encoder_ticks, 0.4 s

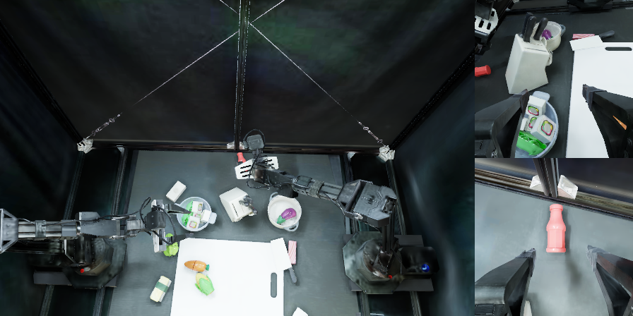R joints -31 22 9 -43 32 76, 332 -44 80, 58 26 -77, 31 -95 -9, 55. L joints 15 -31 69 9 -18 -1, 80 146 175, 18 -92 -36, -98 -16 -9, 60. Camera -216 17 1256, 44 -2 -90, 2 -100 2
1695,2299,2149,1559,2416,2912,55,2219,1698,2834,2148,1847,2035,60

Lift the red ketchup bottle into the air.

1689,2369,2123,1512,2383,2964,53,2219,1698,2834,2148,1847,2035,60
